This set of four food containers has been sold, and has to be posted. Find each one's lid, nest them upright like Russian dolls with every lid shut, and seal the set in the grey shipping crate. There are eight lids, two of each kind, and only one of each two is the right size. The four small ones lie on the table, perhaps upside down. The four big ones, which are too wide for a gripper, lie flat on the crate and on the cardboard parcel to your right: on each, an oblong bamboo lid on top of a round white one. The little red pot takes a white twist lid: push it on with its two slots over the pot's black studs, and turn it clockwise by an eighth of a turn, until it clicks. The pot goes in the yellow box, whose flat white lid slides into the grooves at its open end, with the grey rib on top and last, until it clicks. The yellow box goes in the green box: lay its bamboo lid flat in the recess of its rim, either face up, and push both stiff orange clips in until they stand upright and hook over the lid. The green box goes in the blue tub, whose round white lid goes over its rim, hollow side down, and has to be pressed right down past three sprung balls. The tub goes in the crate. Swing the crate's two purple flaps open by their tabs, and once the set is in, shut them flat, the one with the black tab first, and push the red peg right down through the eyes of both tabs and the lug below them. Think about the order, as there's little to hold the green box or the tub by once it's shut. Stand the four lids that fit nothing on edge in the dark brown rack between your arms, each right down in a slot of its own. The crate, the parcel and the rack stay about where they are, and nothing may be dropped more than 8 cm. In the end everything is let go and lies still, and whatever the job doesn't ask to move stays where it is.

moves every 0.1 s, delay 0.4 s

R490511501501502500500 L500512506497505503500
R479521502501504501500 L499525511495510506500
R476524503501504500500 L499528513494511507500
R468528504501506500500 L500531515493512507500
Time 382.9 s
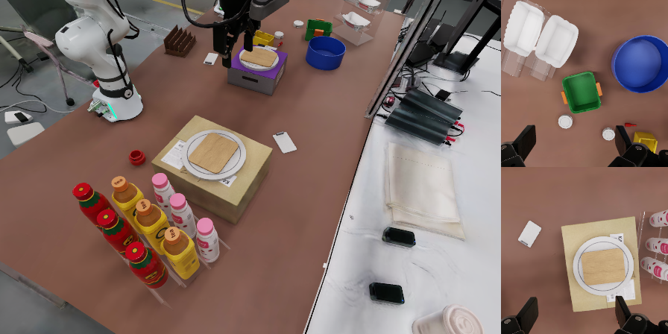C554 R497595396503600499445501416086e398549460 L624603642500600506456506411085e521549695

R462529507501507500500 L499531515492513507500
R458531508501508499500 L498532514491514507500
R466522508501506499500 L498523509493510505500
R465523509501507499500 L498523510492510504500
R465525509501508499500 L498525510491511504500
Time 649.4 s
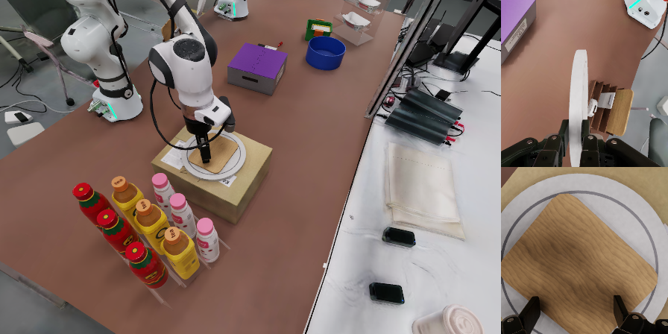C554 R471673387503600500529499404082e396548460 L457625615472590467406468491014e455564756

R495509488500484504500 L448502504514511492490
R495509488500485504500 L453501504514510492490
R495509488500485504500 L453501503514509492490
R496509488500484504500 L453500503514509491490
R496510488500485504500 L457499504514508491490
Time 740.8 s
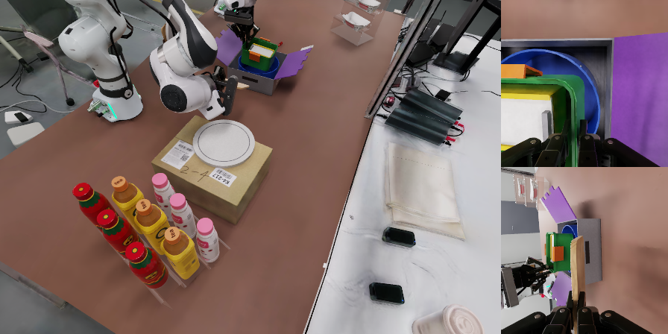C554 R485654456532547582482588456007e394547461 L504673552506600498407506536009e509559664

L501498503
L501498503
L501498503
L502499504499500497491
L503501505499500496491
L503503506498500495491
L502504507498500495491
L501504506499500496491
L501503505
L502505504
L503508503
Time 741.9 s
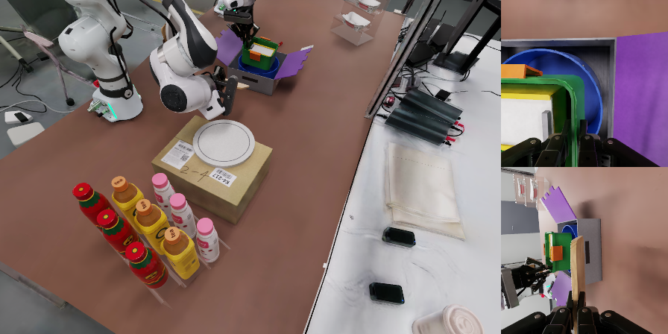C554 R485654456532547582482588456007e394547461 L505673552509600497407510536009e509559664

L503511503
L502513502
L501516501
L501518500
L500523499
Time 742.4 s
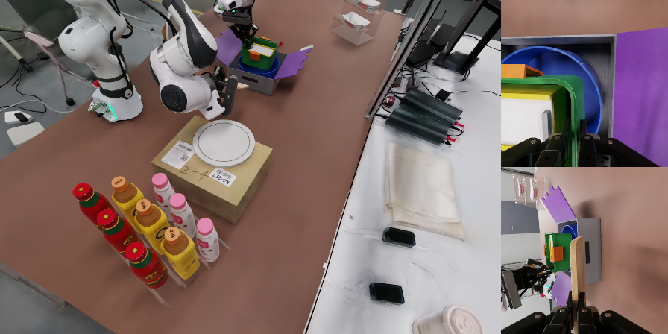C554 R485654456532547582482588456007e394547461 L505674553511599496407512536009e508558664

L500528498
L500533498
L499535498
L499535497
L499532497
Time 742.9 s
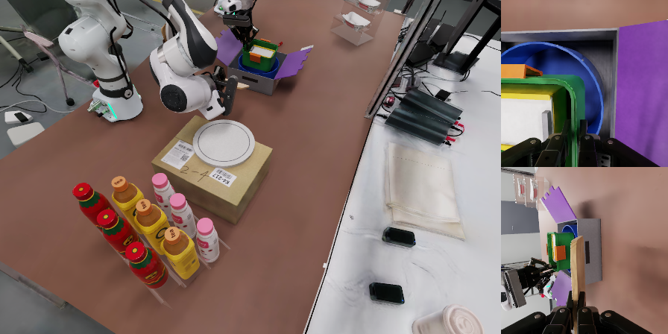C554 R485654456532547582482588456007e394547461 L506678554513599496408513536009e508559664

L499527497
L499523497
L500519497
L500518497
L500516497
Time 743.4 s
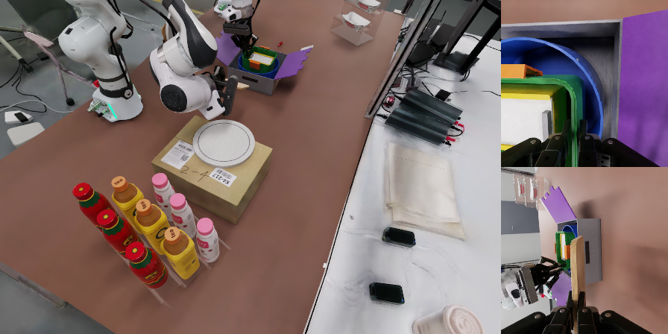C554 R485654456532547582482588456007e394547461 L506687554512599496408513536009e510562660

L499517497
L499518498
L499517498
L500515498
L500512498
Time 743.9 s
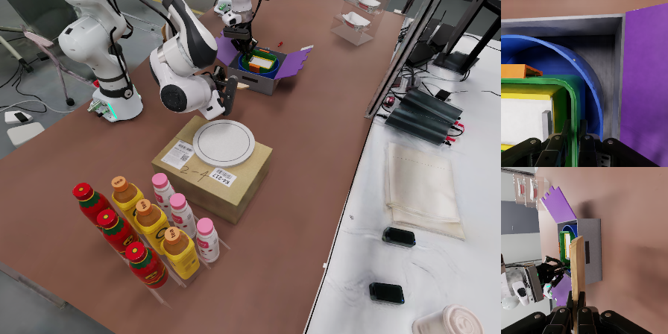C554 R485654456532547582482588456007e394547461 L506691554512599496408513536009e510563658

L500510498
L500509497
L499508498
L499507498
L500504498
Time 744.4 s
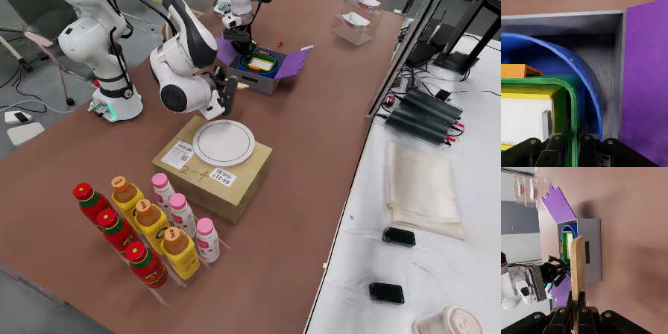C554 R485654456532547582482588456007e394547461 L506693554512599496408513536009e511565657

L500501497
L501501498
hold
hold
hold
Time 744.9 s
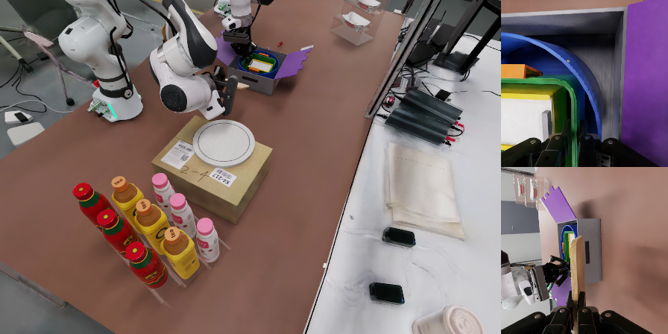C554 R485654456532547582482588456007e394547461 L505695554512599496408513536009e510565656

hold
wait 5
L500501501500501500514
L500501501500501500507
L500501501500501500507
hold
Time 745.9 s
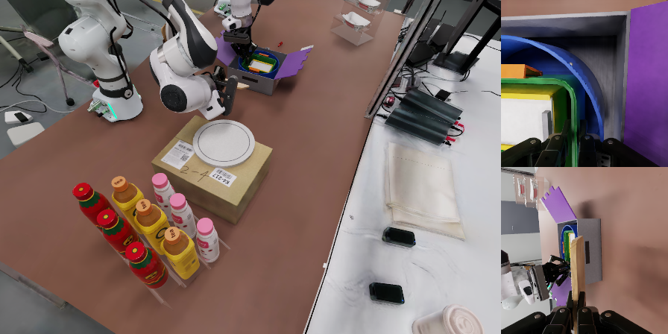C554 R485654456532547582482588456007e394547461 L506695553512599496407513536009e511566656

hold
hold
hold
hold
hold
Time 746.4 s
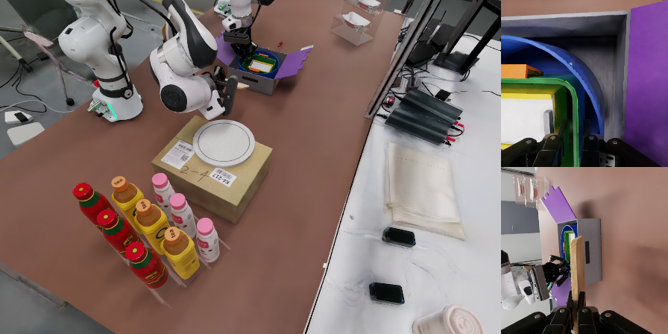C554 R485654456532547582482588456007e394547461 L506696553512599496408513536016e511566656

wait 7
R506502514 L499492501
R512504528 L498484502
R513506532 L497481502
R514510539 L497474502
R514511543 L496470504
R515511545 L496467506
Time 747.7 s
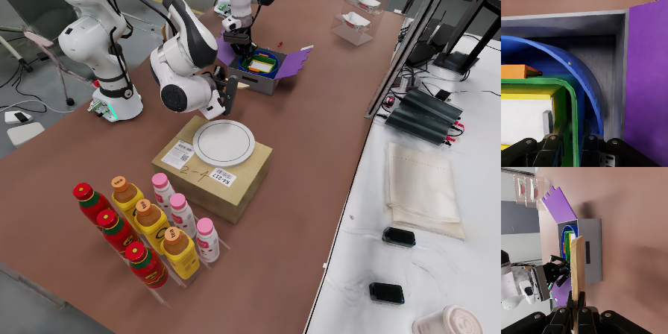C554 R485654457532547582483588457007e394547461 L506696553512599496408513537016e510566656

R510508534 L496473508
R510507534 L500467512503498502511
R511506536 L503462514503498502511
R513507541 L506456516503499502510
R509507534 L505462515503499502500
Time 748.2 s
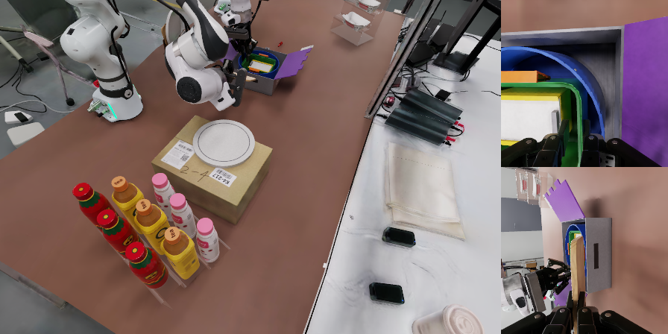C554 R492657471531546583484589457007e396547464 L505690551513599493408515537016e509563658

R509507535499502502493 L512468522503499503540
R511508536 L519475529504499504540
R514509541500503502493 L527478535504499505540
R510509533499502502493 L522482532504498504528
R510511534499502503493 L523482533503498504532
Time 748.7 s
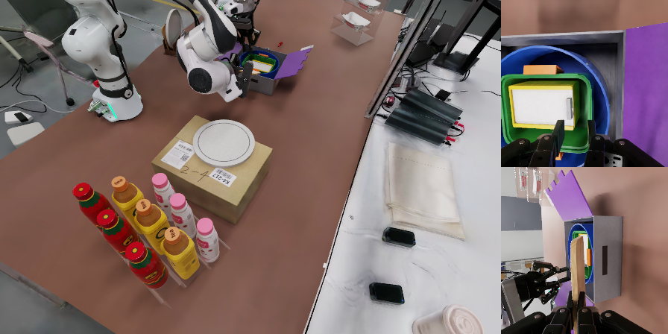C554 R497659485531546583485589457007e398547467 L508679552512599494408514537027e508559663

R512512535499502503493 L522482534503499505521
R515512540499502503493 L524480536504499506516
R512511532499502503493 L518482531503499504505
R514511534499501503493 L517483530503499504500
R518510535 L514483529503499504500
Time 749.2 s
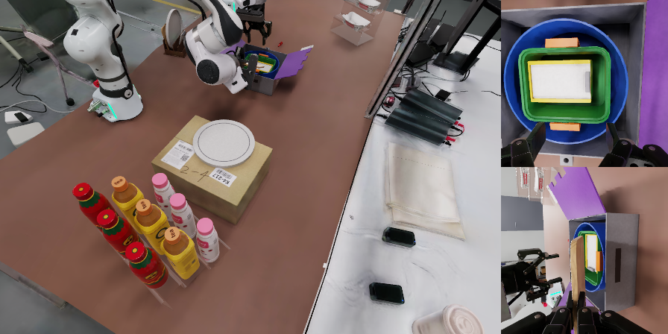C554 R502660498532545583486589457007e399548470 L518674560508600496407509537072e509555670

R522511539 L516483530503500505500
R518510532499502502493 L511485525503499504500
R518511534499502502493 L504487519502499503500
R519511536499502502493 L496490514502499502500
R521511538 L491492511502500502500
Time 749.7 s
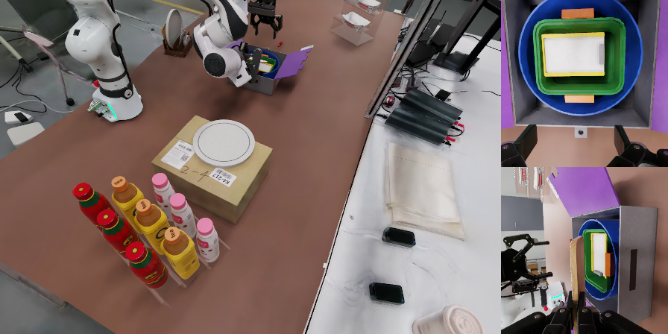C554 R506663513532545584485589457007e403549473 L530670568503600498407504537083e510551676

R516510529 L490492510502500502500
R515514526 L491492509
R514516522 L493492508
R514516520 L497493506
R512515517 L499496504
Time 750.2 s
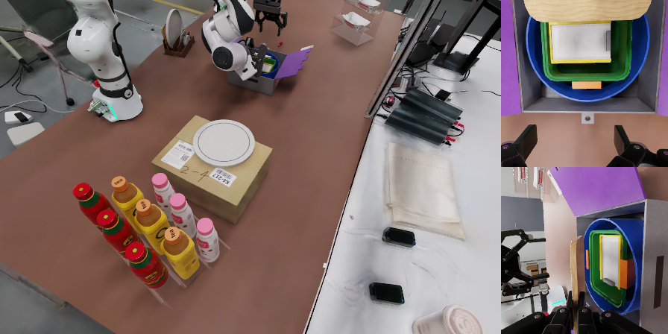C554 R511665525532545583485589458007e407550476 L533669571502600499407503537083e509550678

R511515515
R509514512
R508512510 L500503498
R507512509 L500502498
R507511509 L500502497
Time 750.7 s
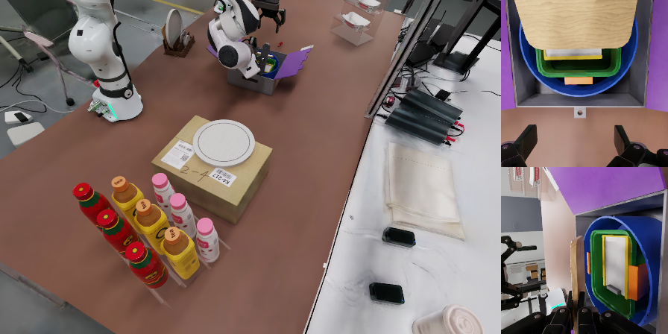C554 R514669532531545583484589458007e412553478 L531666573501600500407501537083e508549680

R507511509 L500502497
R507511510 L500502497
R506509508 L500502497
R505507506 L500502497
R504506504 L500502497
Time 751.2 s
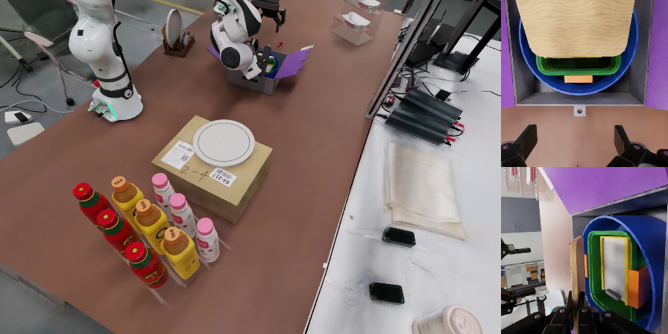C554 R516672536531545583483589458007e416555479 L531666574501600500407501537083e507549680

R504504503 L500502497
R503503502 L500501497
R502502502 L500501497
L500500497
L500500496
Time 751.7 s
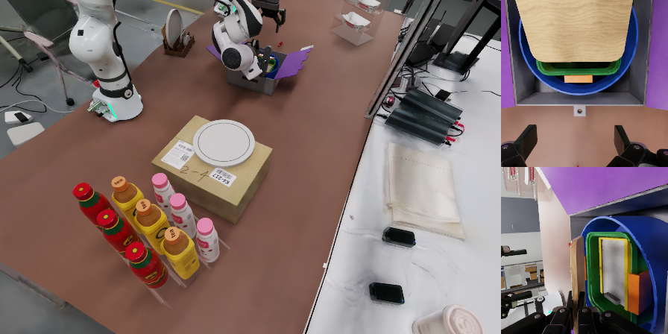C554 R517674537532546583483589457007e417556480 L531666574501600501407501537083e508549680

L501499496
L500499497
hold
hold
hold
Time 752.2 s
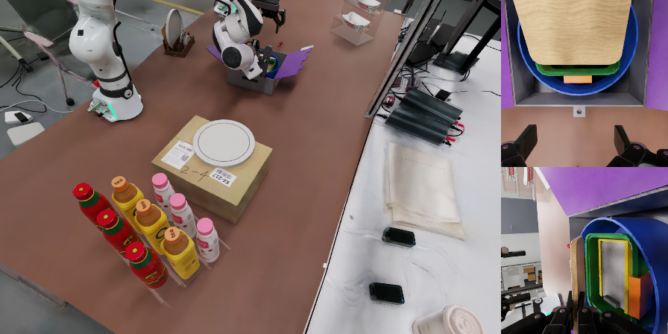C554 R517674538532547582483589457007e418556480 L531667574501600500407500537083e508549680

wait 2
R500501500
R500502502
R501503504500499501493
R501505506
R501504505
R500503503
R501504503
R501505504
R501506505
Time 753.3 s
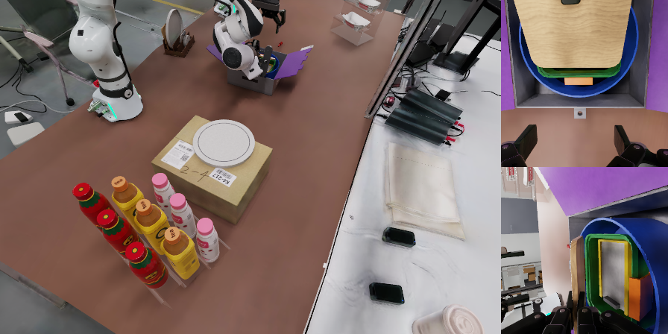C554 R518675538532546583483589457007e418556480 L531666573501600500407501537083e508549680

R501507506
R502507507
R502507507
R502506506
R502506506
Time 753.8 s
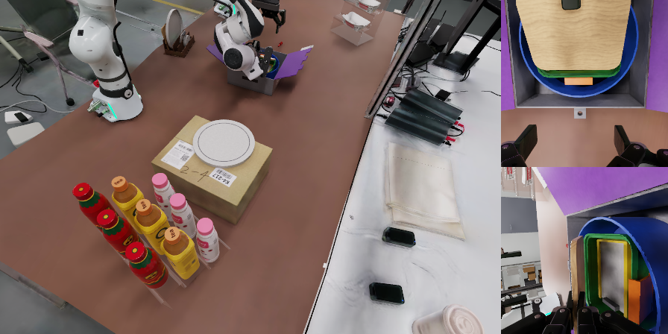C554 R518676539532546583483589457007e420557480 L531666573501600500407501537083e508549680

R501506505
R501507505
R501505504
R500504503
R500502503
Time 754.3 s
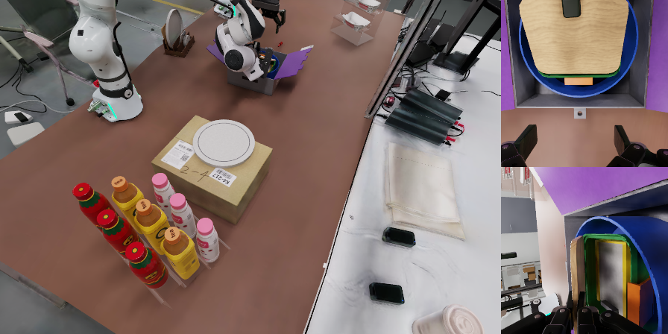C554 R519678541531546583483589457007e421559481 L531666573501600500407501537083e508549680

R500501503
R500501503
R499501503
R499501503
R499501502
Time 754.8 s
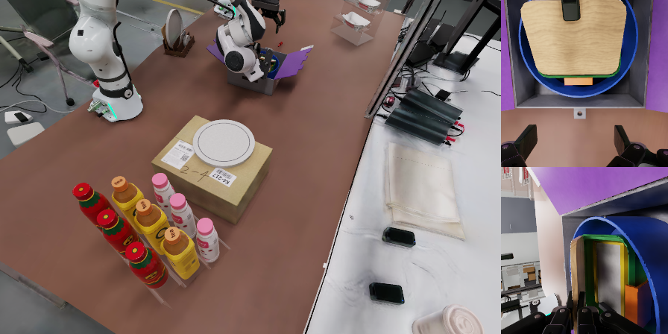C554 R519679541531546583483589457007e422559481 L531666573501600500407501537083e508549680

R499501502
R499501502
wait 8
R499501499500500500514
R499501499500500500512
R499501499500500500512
hold
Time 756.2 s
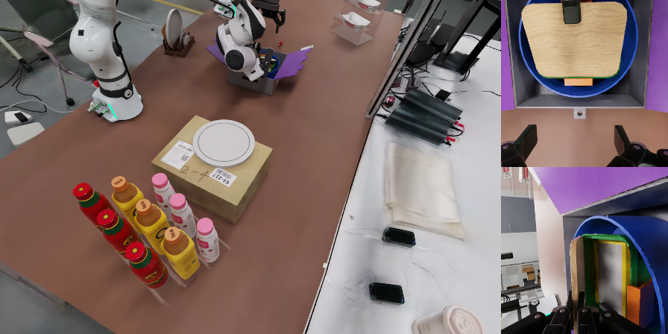C554 R519679542531547583483588456007e422559481 L531666573501600500407501537083e508549680

hold
R500498499
R500498499
R500498499
R500498499
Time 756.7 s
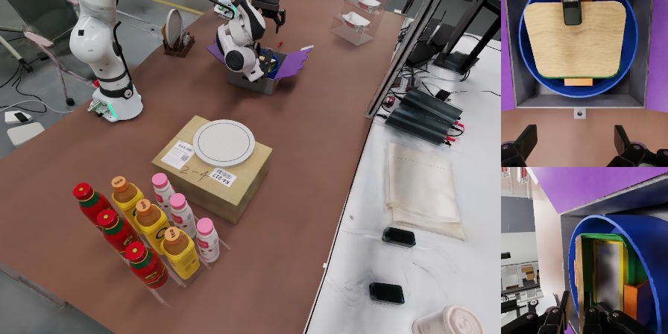C554 R519680542531547583483588456019e422559482 L531666573501600500407501537083e508549680

R500498499
R500498499
R500498500496500501500
R500499500492500503500
R500499501489499504500
R499498503487499506500
R498496504486499507500
R498496503486499508500
R498497502486499508504
R499498501486500507500
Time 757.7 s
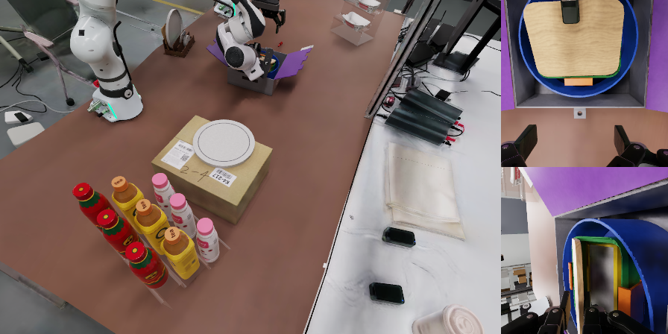C554 R519682541531554578481584449019e421559483 L531667573501600500407501537083e508549680

R500499500486500506505
R500500499487500506500
R500500498488500506500
R500499498489500506500
R500500496492501504500
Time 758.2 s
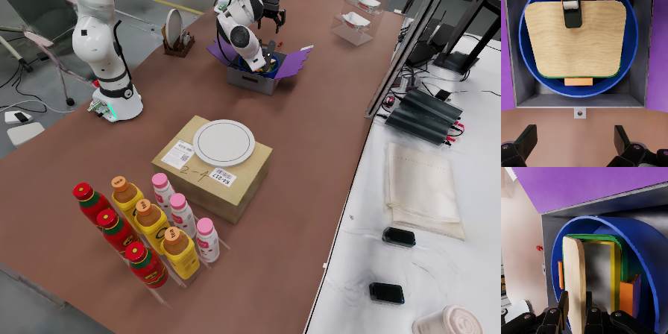C554 R519682542526567569477574437023e419557486 L531667573501600500407501537083e508549680

R500500494494501503500
R499501492496501502500
R497501490497500502500
R496502490497500502500
R494503490498500502500
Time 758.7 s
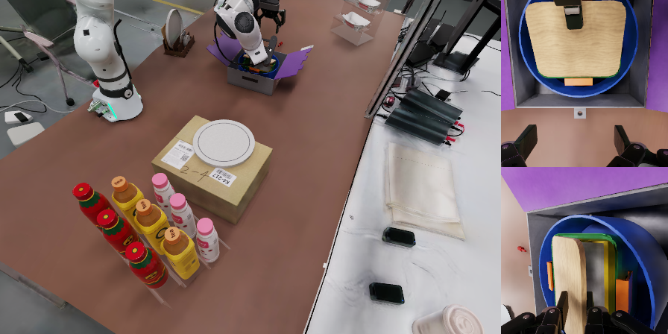C554 R518683542523577560473564428024e417557488 L531667573501600500407501537083e508549680

R494504494498500502500
R495505497
R495503496
R495502494
R495502491
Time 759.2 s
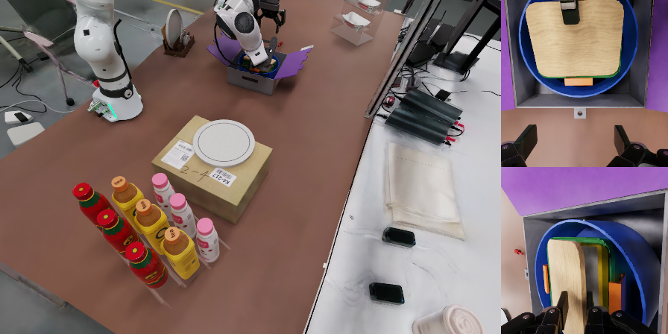C554 R519683539523577559472563428024e417557488 L531667573501600500407501537083e508549680

R494501489
R494499487
R493497486
R493495488
R492493488
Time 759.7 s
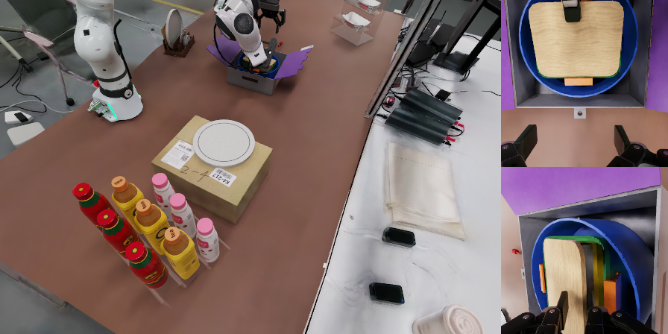C554 R518684538523578559472563428024e417557488 L531667573501600500407501537083e508549680

R491491488
R489491488499497501500
R489491488499497501500
R489493491499497501500
R490495493499497501500
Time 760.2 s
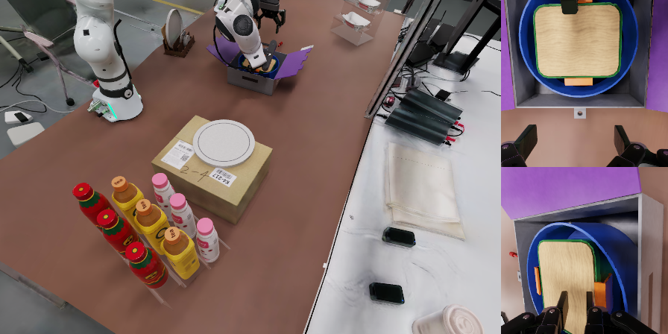C554 R518685535523578558470562428024e417556487 L531667573501600500407501537083e508549680

R490496495499497501500
R491497496499497501500
R491497496499497501500
R492497496499497501500
R493496496500497501500
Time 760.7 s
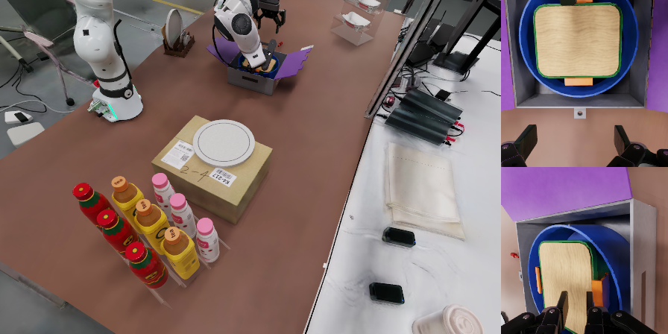C554 R517683533524578558470562428024e415555486 L531667573501600500407501537083e508549680

R495497498
R497498499
hold
R499501502
R500501503
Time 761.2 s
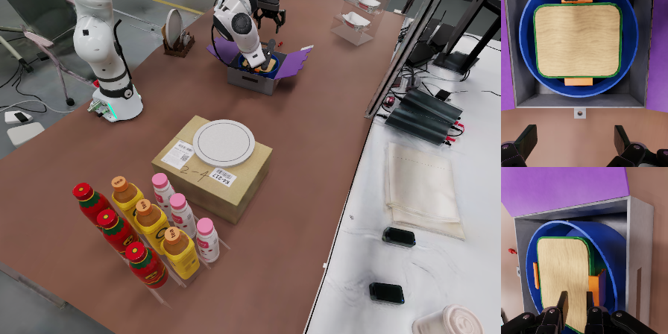C554 R516682532522579558472562426024e414555486 L531667573501600500407501537083e508549680

R501501502
hold
R502501499
R502501499
R502501499
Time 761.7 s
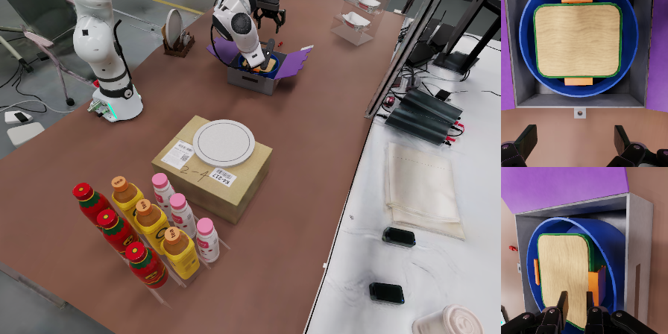C554 R515682532521579558473562426024e414554485 L531666573501600500407501537083e508549680

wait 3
R499488493499499499500 L498504507493500503483
R496475486499497498500 L496508514487499505483
R496473486499498498500 L495508517488500506484
R493469487499493493490 L497509527485500507478
R490470489498487489490 L495508528481501508480
R489476491497482485484 L494511526477501509462
R490482493496479483494 L496514527477501507477
